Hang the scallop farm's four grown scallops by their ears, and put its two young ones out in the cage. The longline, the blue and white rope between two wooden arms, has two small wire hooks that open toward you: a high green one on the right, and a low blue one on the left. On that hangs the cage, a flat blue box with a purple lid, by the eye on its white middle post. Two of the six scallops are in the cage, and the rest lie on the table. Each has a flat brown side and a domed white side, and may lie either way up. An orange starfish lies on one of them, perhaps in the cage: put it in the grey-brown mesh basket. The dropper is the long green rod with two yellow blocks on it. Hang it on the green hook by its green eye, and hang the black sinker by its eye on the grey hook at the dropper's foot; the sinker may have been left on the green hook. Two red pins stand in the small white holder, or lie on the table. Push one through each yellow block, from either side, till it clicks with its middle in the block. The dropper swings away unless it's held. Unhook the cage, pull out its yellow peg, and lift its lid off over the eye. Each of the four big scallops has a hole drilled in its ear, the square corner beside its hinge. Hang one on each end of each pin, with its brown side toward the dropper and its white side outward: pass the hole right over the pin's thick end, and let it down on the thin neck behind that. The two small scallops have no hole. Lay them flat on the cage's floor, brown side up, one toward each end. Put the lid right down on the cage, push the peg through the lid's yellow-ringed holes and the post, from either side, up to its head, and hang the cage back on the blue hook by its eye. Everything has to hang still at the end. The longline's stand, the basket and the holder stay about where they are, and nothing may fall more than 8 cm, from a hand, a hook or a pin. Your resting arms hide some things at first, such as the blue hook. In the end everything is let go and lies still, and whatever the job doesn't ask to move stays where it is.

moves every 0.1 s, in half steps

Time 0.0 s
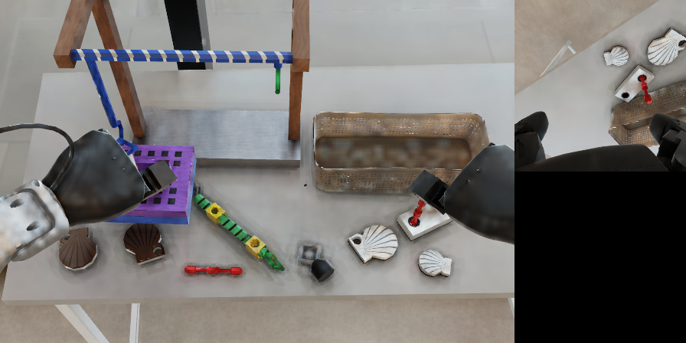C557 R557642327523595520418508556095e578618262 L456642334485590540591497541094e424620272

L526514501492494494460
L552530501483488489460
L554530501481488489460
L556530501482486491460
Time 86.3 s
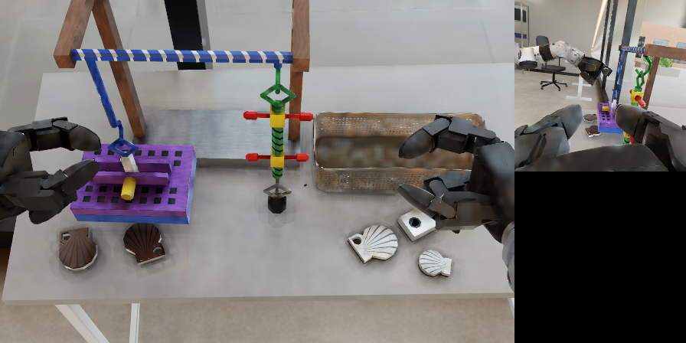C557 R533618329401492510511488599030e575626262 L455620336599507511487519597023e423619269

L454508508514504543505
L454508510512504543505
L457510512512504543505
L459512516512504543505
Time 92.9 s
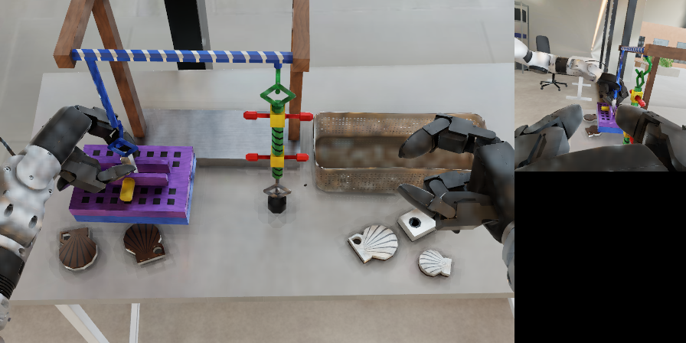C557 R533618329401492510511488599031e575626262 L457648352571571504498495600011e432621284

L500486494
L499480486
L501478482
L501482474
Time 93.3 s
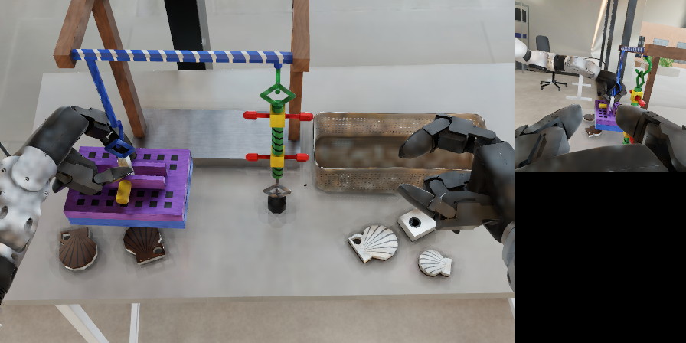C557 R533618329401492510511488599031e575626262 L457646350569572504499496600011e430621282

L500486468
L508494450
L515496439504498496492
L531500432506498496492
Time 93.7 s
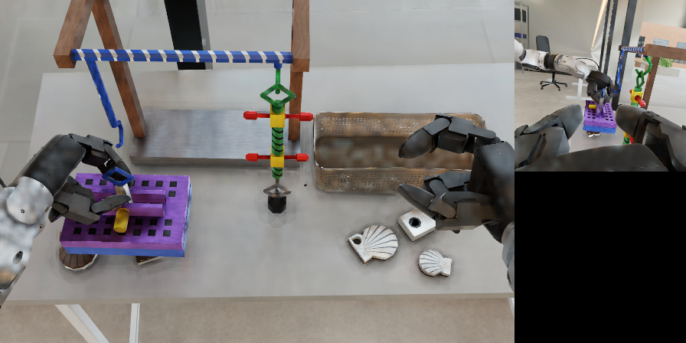C557 R533618329401492510511488599031e575626262 L457647341569572503498498600011e426621276

L541498436506498496492
L541496448506498498492
L550496459
L563500469
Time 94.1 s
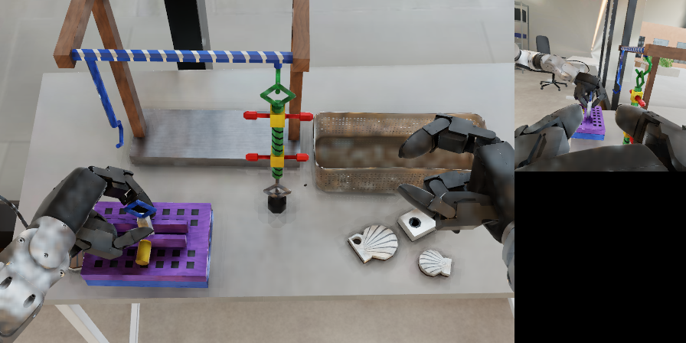C557 R533618329401492510511488599031e575626262 L466648330570571505497496600011e424623270

L563504475
L569512481
L572510490500498500492
L574510494
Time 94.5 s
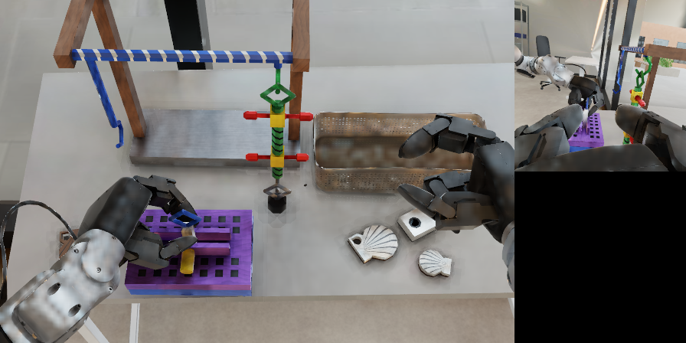C557 R533618329401492510511488599031e575626262 L479649328571570506497495600011e429628274

L550512492
L538510494
L536508496
L542506496
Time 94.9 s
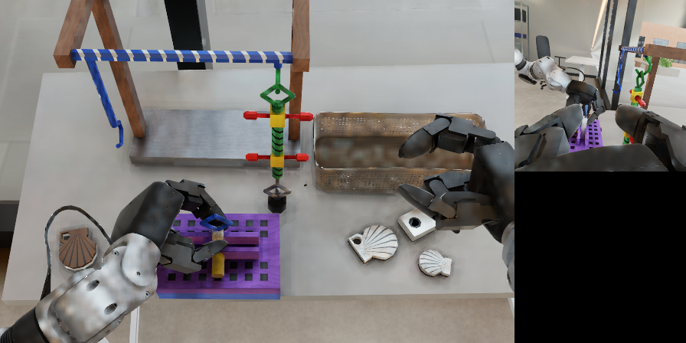C557 R533618329401492510511488599031e575626262 L486650327571571506496495600011e434632278

L534504496
L528504497
L522504499
L520504499500498500492
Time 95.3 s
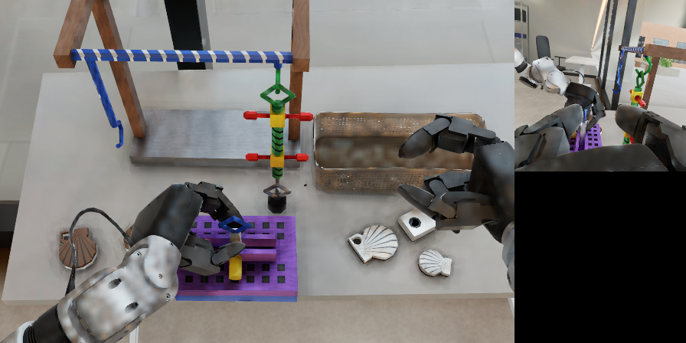C557 R533618329401492510511488599031e575626262 L491651327570571506496496600011e438634280

L518504499
L518502499
L516502499
L512502499
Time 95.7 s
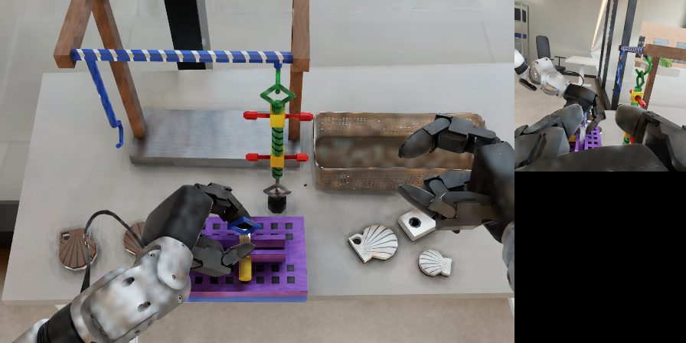C557 R533618329401492510511488599031e575626262 L493651327570571506496496600011e441635281

L508502500
L504500502
L504498502
L504498502
L504498500
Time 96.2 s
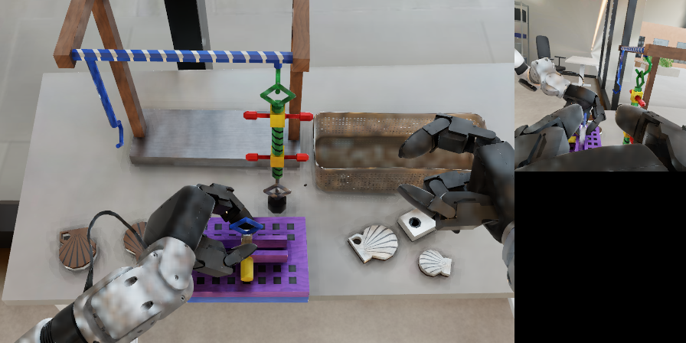C557 R533618329401492510511488599031e575626262 L494652327570571506495496600011e441635282

hold
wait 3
L502512502502500498492
L502522502504502498492
L502526502
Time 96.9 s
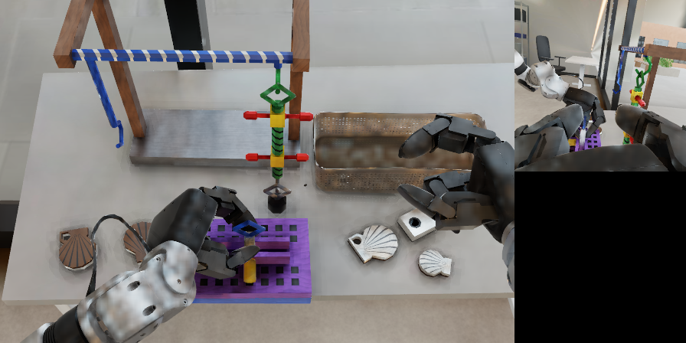C557 R533618329401492510511488599031e575626262 L495654327571570507496494600011e441636281

L500524502502502498492
L500520500
L498520500
L498516500502500498492
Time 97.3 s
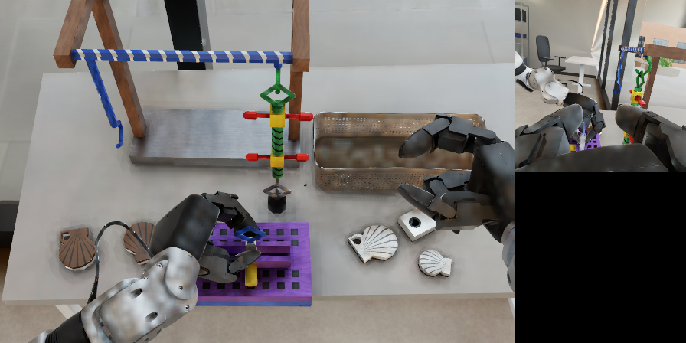C557 R533618329401492510511488599031e575626262 L495657327572569507497493600011e441637279

L498516500
L498518500
L496516500
L496510500
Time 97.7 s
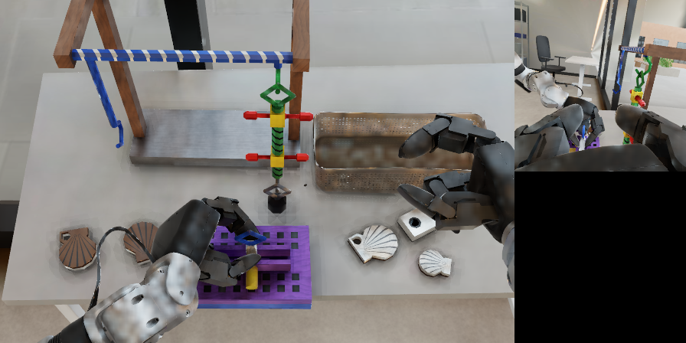C557 R533618329401492510511488599031e575626262 L495659327572569507497493600011e440637278

L498504500
L496504500
L496504500
hold
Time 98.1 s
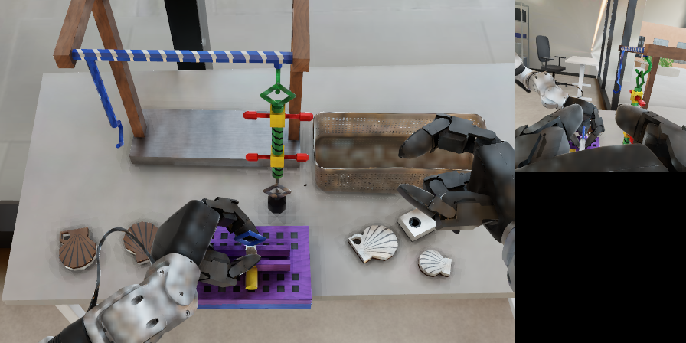C557 R533618329401492510511488599031e575626262 L495659327572569508497492600011e440637278

hold
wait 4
R500502500500500500496 L500500500500500500524
L500500500500500500524
L500500500500500500518
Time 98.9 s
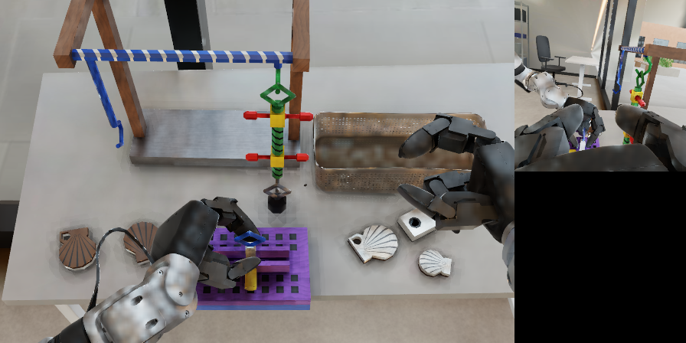C557 R533618329401492510511488599031e575626262 L495659327572569508497492600019e440637278

L500502498498500502513
L500502498498500502510
L500502498498500502508
L502498500500500500507
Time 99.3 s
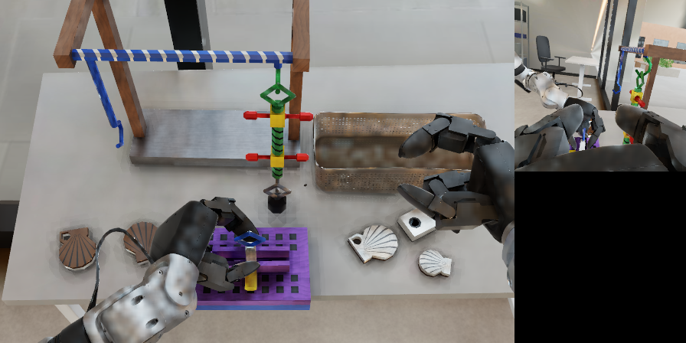C557 R533618329401492510511488599031e575626262 L494660327572569508496493600024e440637278

L502498500500500498506
L502498500500500498505
R494508496509496488500 L488482501500502498505
R488516493521492475500 L472466501502502500505
R484522491528490465500 L454460506498502502505
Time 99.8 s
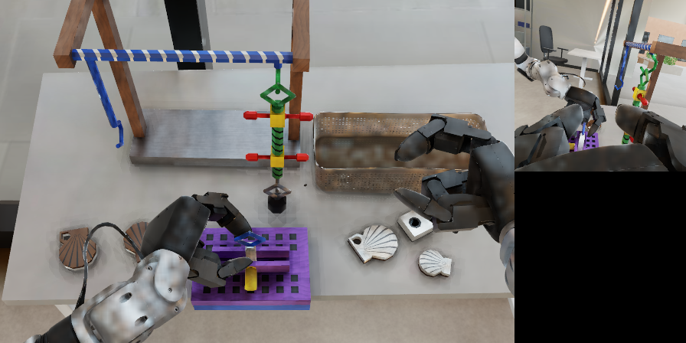C557 R532620328400499507507480598031e574627262 L491657328571570508497492600025e437635278

R482524491530490462500 L449460513494504506505
R482524491530490464500 L447488521491506510505
R482524491532490464500 L447514527489506513505
R482524491532490462500 L459546524489504511505
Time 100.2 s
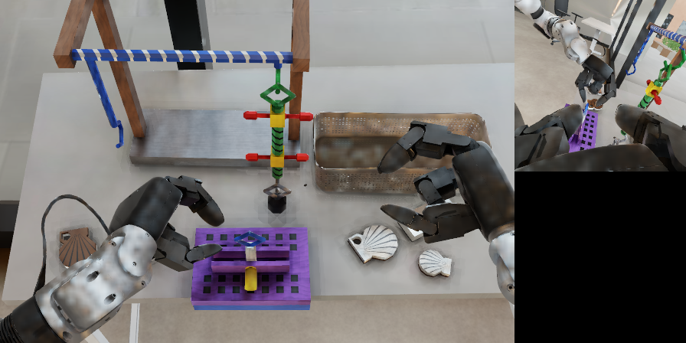C557 R529623327401516502496465594031e574627261 L484654330568573502501496600025e433629279

R479524489530490462500 L465564524493502510505
R479524489530490462500 L477558517496502508505
R479522489530490462500 L485550511498500504505
R482522491532490462500 L490536504498500502505
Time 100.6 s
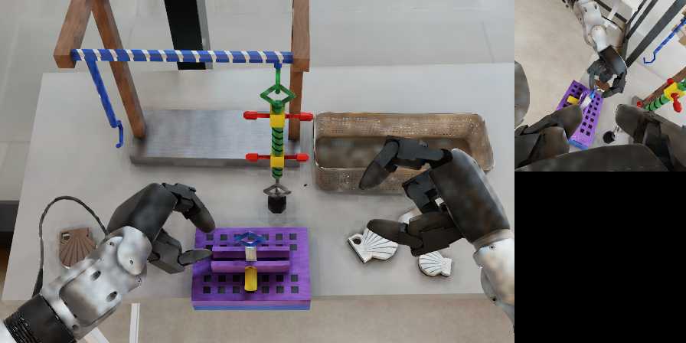C557 R525628325408539501480450584031e574628262 L480664333565576498503500600025e433630279

R482520493532490462500 L492528502500498502505
R482520493534490462500 L492516502500498502505
R482520491532490462500 L494510502500498502505
R482522491532490464500 L492506502500498502505
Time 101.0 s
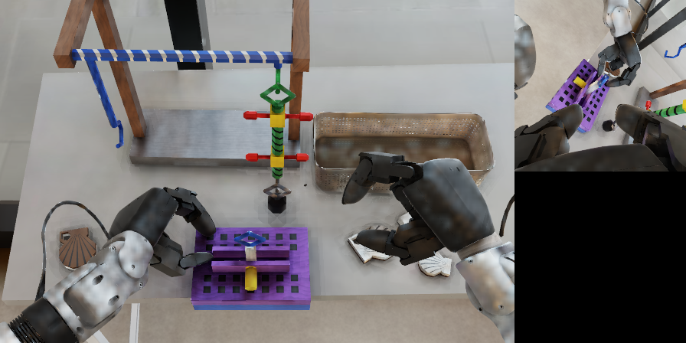C557 R522632323419558505463442573031e574627262 L480666333565576498503500600025e434630279

R480520491532490464500 L492506500500498502505
R478520491534490464500 L492506500500498502505
R478520491532490462500 L492506500498498502505
R479520489532490464500 L492506500498498502505
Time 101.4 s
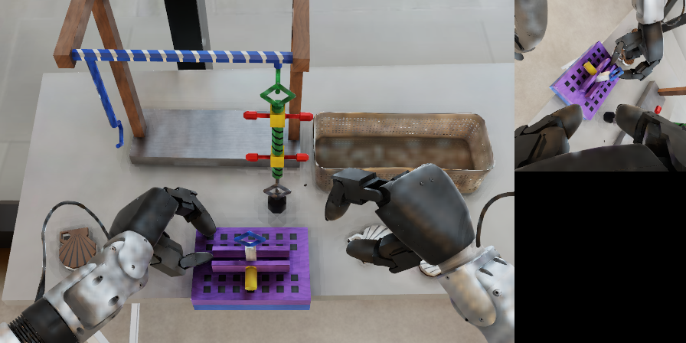C557 R519636322430571511448440561031e574627263 L480666333565576499503499600025e434631278

R480518491532490464500 L492506500498498502505
R480518491532490464500 L494506500498498502505
R480518493534490464500 L494506500498498502505
R478520491532488464500 L494506500498498502505
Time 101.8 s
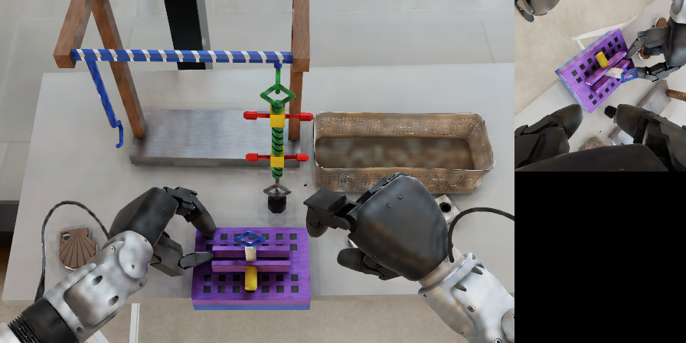C557 R516640320446582521432443547031e573627264 L480666333565576499503499600026e434631278

R478520491532488464500 L494506498498498502505
R477518489532490464500 L494506498498498502505
R479518489532490464500 L494506498498498502505
R480518491532490464500 L494506498498498502505
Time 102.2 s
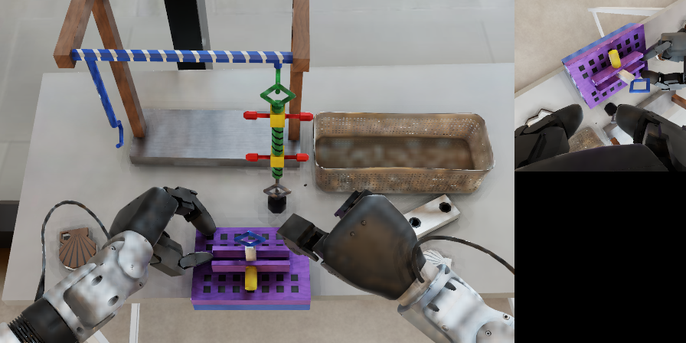C557 R512644319465587534416454530031e572628266 L480666333565576499503499600026e434631278

R480520491532490464500 L494506498498498502505
R480520491532490464500 L494506498
R480520491532490464500 L494506498
R477518489532488464500 L494506498
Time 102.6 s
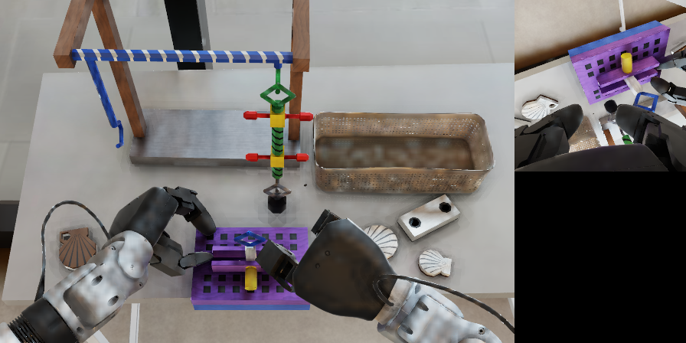C557 R510647317479586546408467519031e571630267 L480666333565576499503499600026e434631278

R477518489532488466500 L494506498
R484510493523492479500 L494506498
R488508493521494481500 L494506498
R488508493519494481500 L494506498
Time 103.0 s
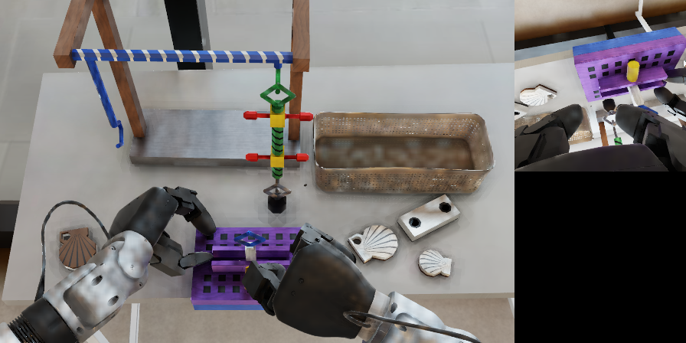C557 R507651316491581559402483510031e569631268 L480666333565576499503499600026e434631278

R484508493521492479500 L494506498
R484508493519492479500 L494506498
R484508493519492481500 L494506498
R486510493519492481500e488512501 L494506498
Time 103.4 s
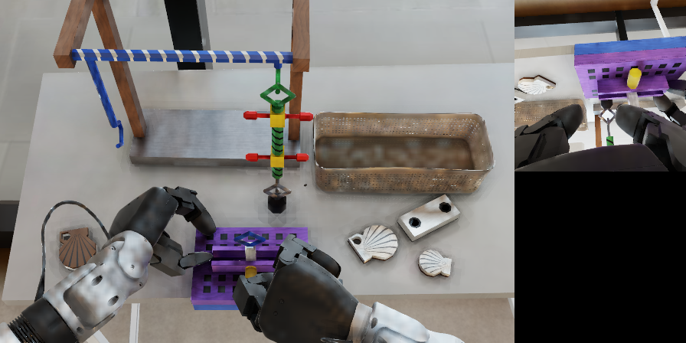C557 R505653315499574567400494504031e567632269 L480666333565576499503499600026e434631278

R488508493517494483500 L494506498
R494506496509498490500 L494506498
R496500498 L494506498
R496500496 L494506498
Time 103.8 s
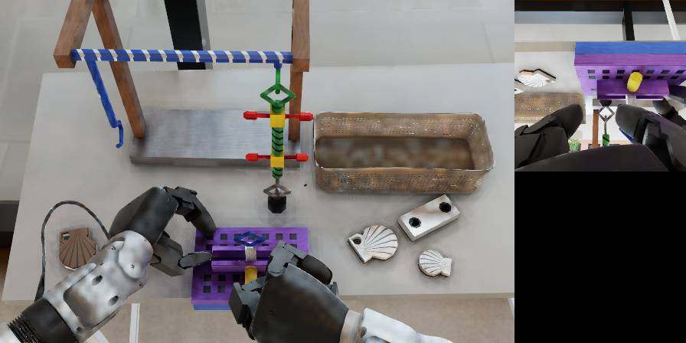C557 R504654315502571571400500503031e566633269 L480666333565576499503499600026e434631278

R496500496 L494506498
R496498496 L494506498
R496498496 L494506498
R496498496 L494506498
R496498496 L494506498
L494506498
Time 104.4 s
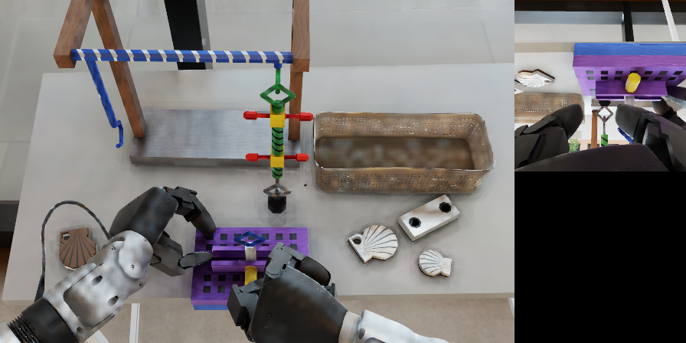C557 R504654315502571571400500503031e566634269 L480666333565576499503499600026e434631278

L494506498
L494506498
L494506498
L494506498
R480512505 L494506498
R462524510 L494506498
R467524512 L494506498
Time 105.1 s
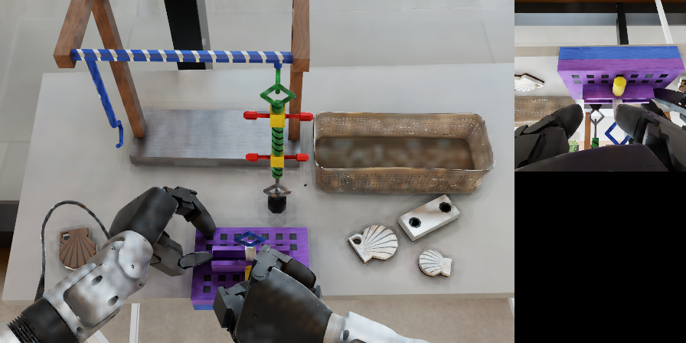C557 R500655315500571570400498502031e563636270 L480666333565576499503499600026e434631278

R479526517 L494506498
R481522517 L494506498
R477522517e479498525 L494506498
R485518517e485492527 L494506498
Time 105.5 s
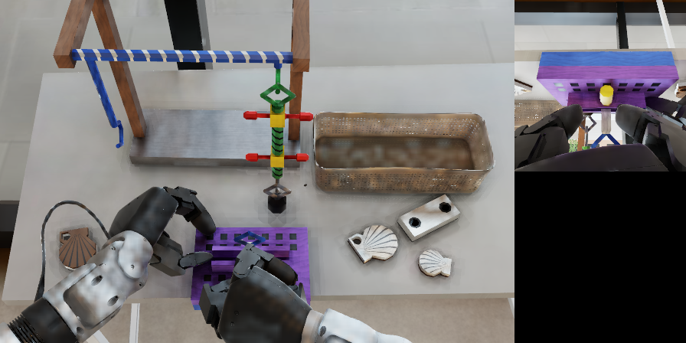C557 R495659318502570571400500503031e558638273 L480666333565576499503499600026e434631278

R491518514 L494506498
R493518510 L494506498
R495512510 L494506498
R497510512500498500500 L494506498
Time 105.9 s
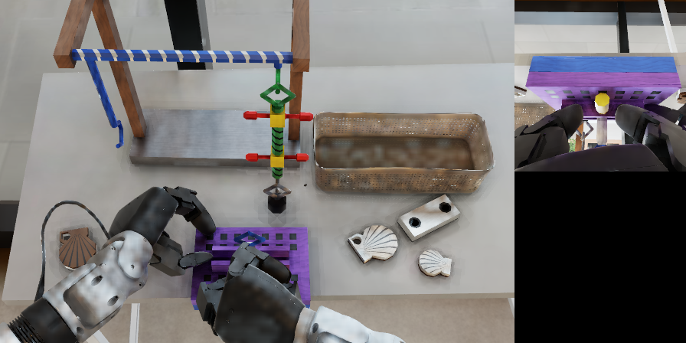C557 R494662319502570571400501503031e557638275 L480666333565576499503499600026e434631278

R499510514e497488518 L494506498
R499510516e497486520 L494506498
R498508510 L494506498
R502506506 L494506498
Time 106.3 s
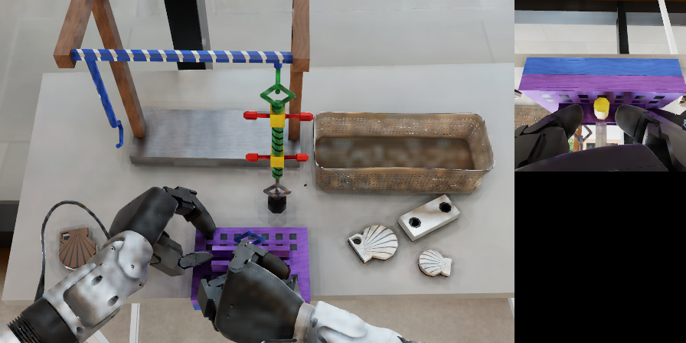C557 R494664321502570571400501502031e556637277 L480666333565576499503499600026e434631278

L494506498
R500496504 L494506498
R500496504 L494506498
R498496504 L494506498
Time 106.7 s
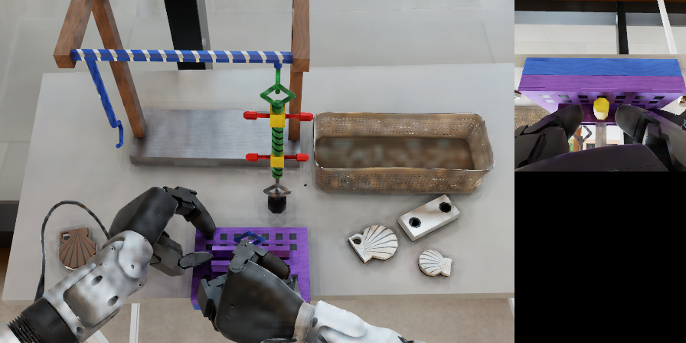C557 R494664321502570571400500502031e556637277 L480666333565576499503499600026e434631278

L494506498
L494506498
L494506498
L494506498
L494506498
L494506498
L494506498
R500500500500500500471 L494506498
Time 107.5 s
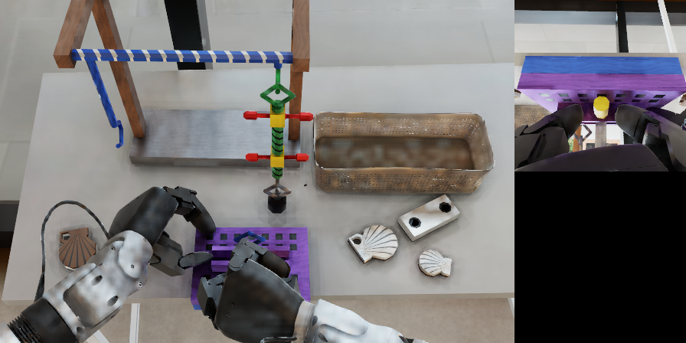C557 R494664321502570571400500502031e556636278 L480666333565576499503499600026e434631278

R500500500500500500471 L494506498
R500500500500500500482 L494506498
R500500500500500500493 L494506498
R500500500500500500493 L494506498
R500500500500500500493 L494506498
L494506498
L494506498
L494506498
L494506498
L494506498
L494506498
L494506498
L494506498
L494506498
L494506498
L494506498
L494506498
L494506498
R501500488 L494506498
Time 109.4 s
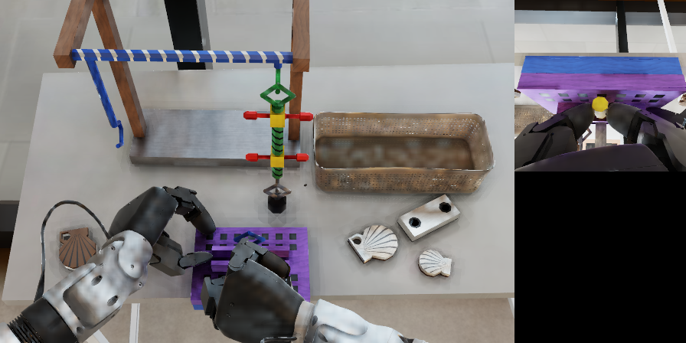C557 R494664321501570571400500502010e556637277 L480666333565576499503499600026e433631278

R501500476 L494506498
R498500462 L494506498
R498502458 L494506498
R498500458e510496496 L494506498
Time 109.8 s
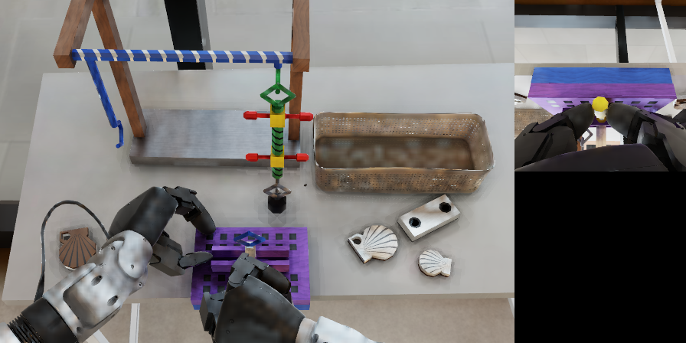C557 R494664316502571571400500502010e557637275 L480666333565576499503499600026e433631278

R498498458e510494500 L494506498
R512496463500504500493 L494506498
R526492469498508502493 L494506498
R551486477496518502493 L494506498
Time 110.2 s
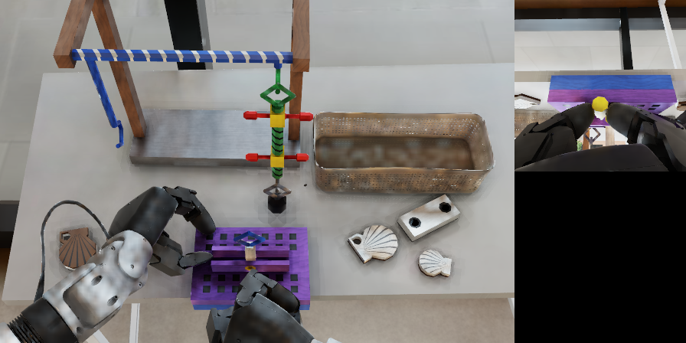C557 R498663311505571570400500506010e561636274 L480666333565576499503499600026e433631278

R565478483494524504493 L494506498
R555480487494520504493 L494506498
R556476491496522506493 L494506498
R564478493494524504493 L494506498
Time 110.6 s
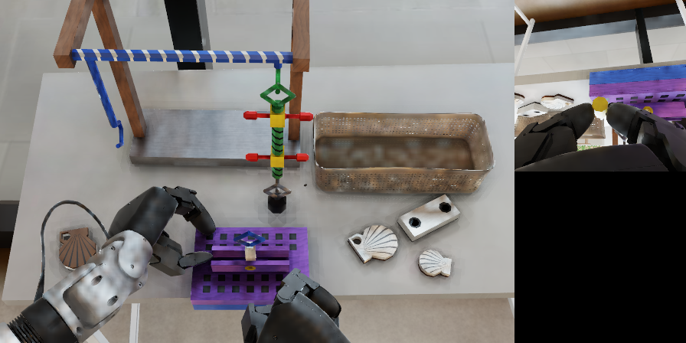C557 R509660309514573566402500520010e568632269 L480666333565576499503499600026e433631278

R572480494494526504493e539464476 L494506498
R570484503494524504493e535460480 L494506498
R573492508492524506493 L494506498
R571496511492522504493 L494506498
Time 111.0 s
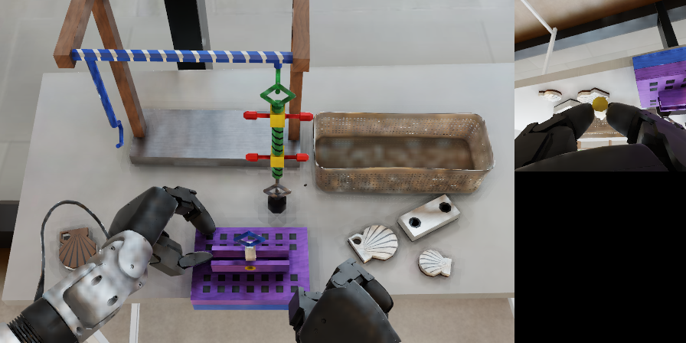C557 R521657311522575562406500534010e573626266 L480666333565576499503499600026e433631278

R567502521494518506493 L494506498
R568508529494516504493 L496506498
R572512534494516502493 L496506498
R574512538494516502493 L496506498
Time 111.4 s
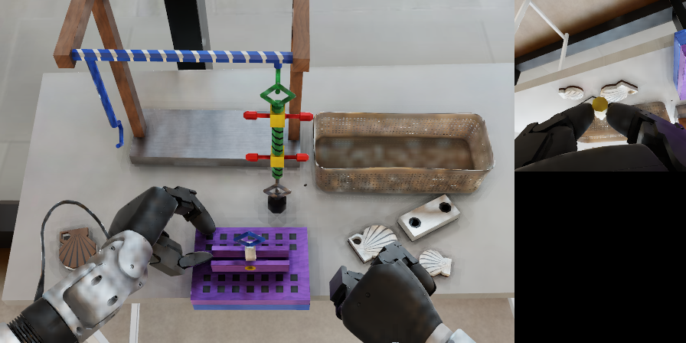C557 R534658316527578557410498544010e577620263 L480666333565576499503499600026e433631278

R574512542496516502493 L496506498
R574516542496516500493 L496506498
R578516542496518500493 L494506498
R580514542496518500493 L494506498
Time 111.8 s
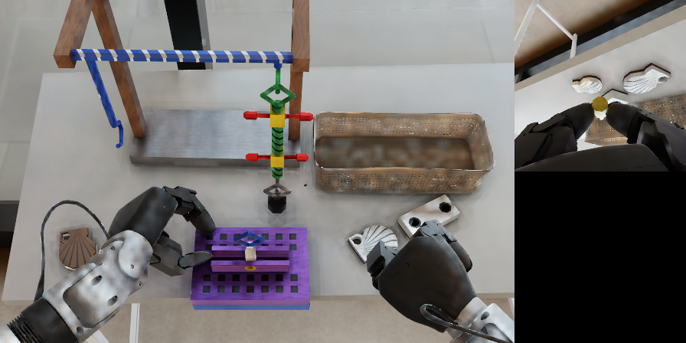C557 R546660323530579553414498552010e578617264 L480666333565576499503499600026e433631278

R582512542496518500493 L496506498
R584512544496518498493 L496506498
R584512544496518498493 L494506498
R578512540496516500493 L496506498
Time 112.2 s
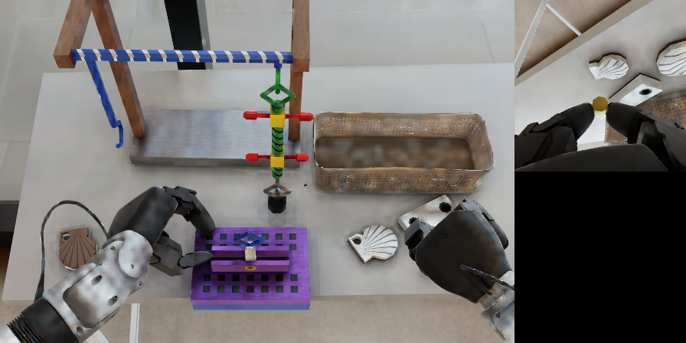C557 R558663331534581548419499559010e577617266 L480666333565576499503499600026e433631278

R568518535496514500493 L496506498
R559520527496514498493 L494506498
R551520521498512498493 L496506498
R539510514500508498493 L496506498
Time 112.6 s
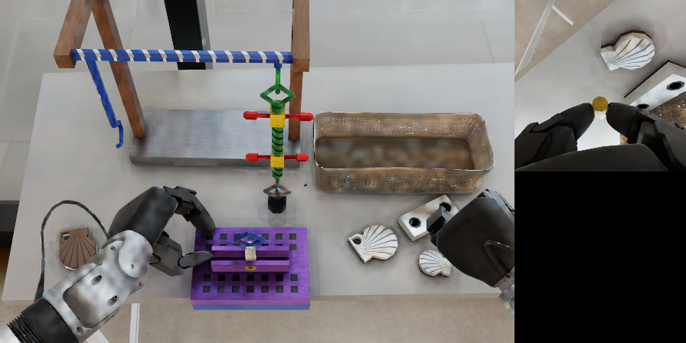C557 R566667335536582544423500564010e575619269 L480666333565576499503499600026e433631278

R530512509500506498493 L494506498
R520514507 L496506498
R518516505 L496506498
R518514503 L496506498
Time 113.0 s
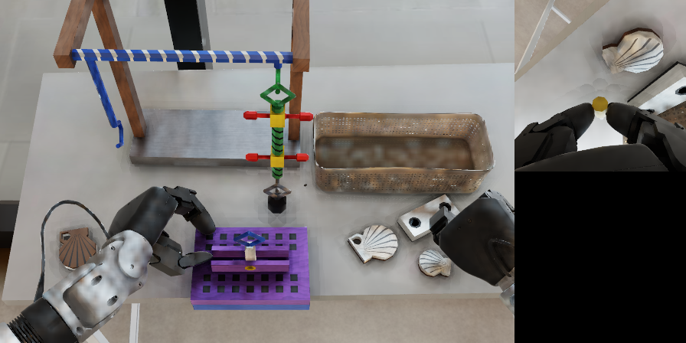C557 R567669336536582544423499564010e574621270 L480666333565576499503499600026e433631278

R516510501 L496506498
R516512499 L496506498
R514514497 L496506498
R514516497 L496506498
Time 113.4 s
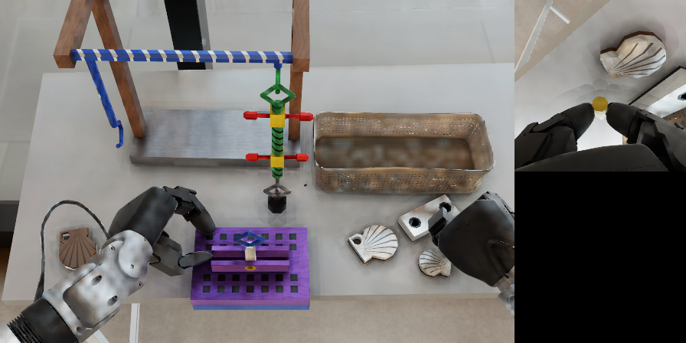C557 R567671337536582545423499564010e573623271 L480666333565576499503499600026e433631278

R514514495 L496506498
R516508495 L496506498
R516504495 L496506498
R514504495 L496506498
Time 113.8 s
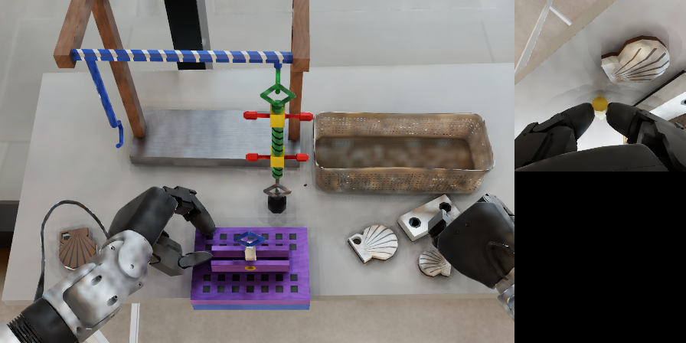C557 R567672337536582545423499564010e572624271 L480666333565576499503499600026e433631278

R514504495 L496506498
R512504495 L496506498
R510502498 L496506498
R506500498 L496506498
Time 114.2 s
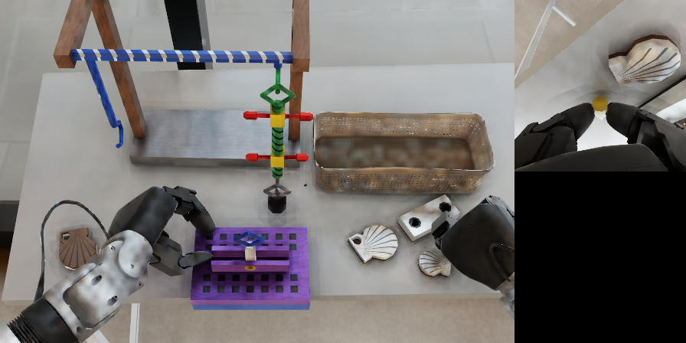C557 R569673336537582544424500565010e572624271 L480666333565576499503499600026e433631278

R504500500 L496506498
L496506498
L496506498
L496506498
L496506498
L496506498
R500498500500502500527 L496506498
R500500500500502500527 L496506498
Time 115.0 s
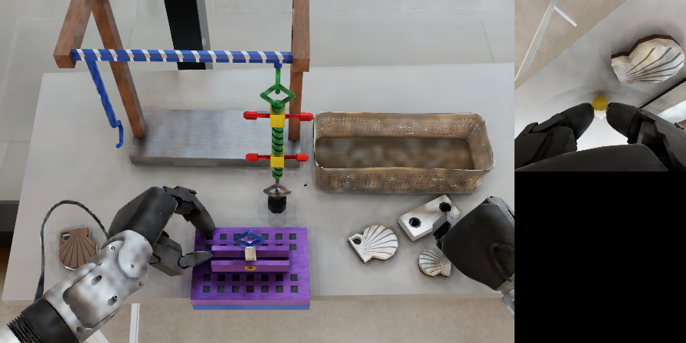C557 R569673336538582543424501565014e572624271 L480666334565576499503499600026e433631278

R502498500502502500520 L496506498
R500500500502500500515 L496506498
R498500500500500500510 L496506498
R498500500500500500508 L496506498
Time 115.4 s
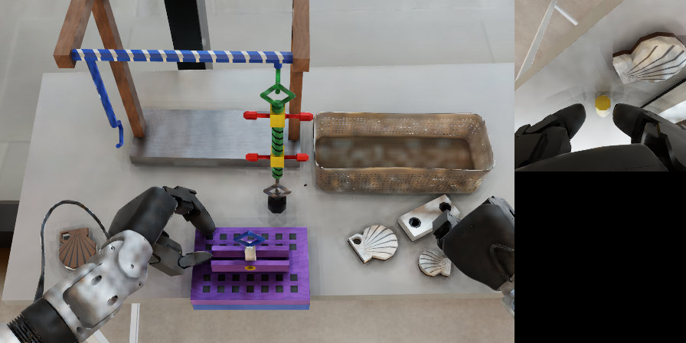C557 R569673336538582543425500566026e573624270 L480666334565576499503499600026e433631278

R500500500500500500506 L496506498
R500500500500500500506 L496506498
R500500500500500500505 L496506498
R494486492500498500505 L498492496
R487470485500498500505 L502478496500500500500
